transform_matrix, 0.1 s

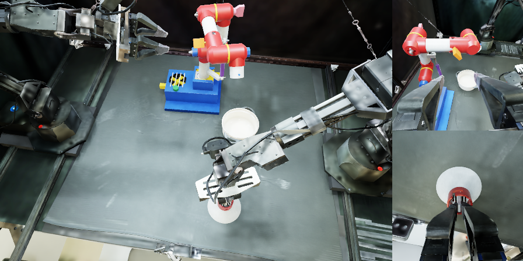R -179 -90 60, 0 -1 -100, 39 -92 1, 4. L 84 104 345, 26 -92 -30, -96 -28 2, 48. Camera -426 -59 777, 53 9 -84, 15 -99 -2
right matrix: 0.923 0.385 -0.005 -0.179 0.385 -0.923 -0.008 -0.090 -0.008 0.005 -1.000 0.060; gripper: 0.004
left matrix: 0.101 -0.961 0.258 0.084 -0.279 -0.276 -0.920 0.104 0.955 0.021 -0.296 0.345; gripper: 0.048

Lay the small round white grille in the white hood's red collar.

right matrix: 0.923 0.385 -0.006 -0.179 0.385 -0.923 -0.008 -0.090 -0.009 0.005 -1.000 0.057; gripper: 0.000
left matrix: 0.101 -0.961 0.258 0.084 -0.278 -0.277 -0.920 0.104 0.955 0.021 -0.296 0.346
